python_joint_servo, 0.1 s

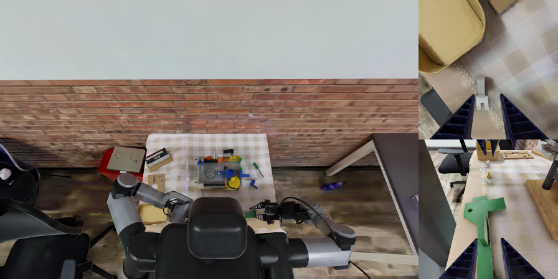R joints -8 -78 50 -87 24 -62 -49, 186 -234 89, 1 92 -40, 100 1 3, 32. L joints -72 49 -98 -136 50 88 -81, 194 169 60, 13 24 -96, 85 -52 -1, 35. Camera 25 -4 1296, 45 0 -89, -1 -100 0
right.servo_j([-0.148, -1.368, 0.867, -1.514, 0.415, -1.075, -0.847])
right.gripper.move(0.032)
left.servo_j([-1.255, 0.853, -1.704, -2.367, 0.877, 1.539, -1.413])
left.gripper.move(0.035)

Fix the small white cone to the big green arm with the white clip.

right.servo_j([-0.136, -1.362, 0.865, -1.515, 0.422, -1.059, -0.873])
right.gripper.move(0.033)
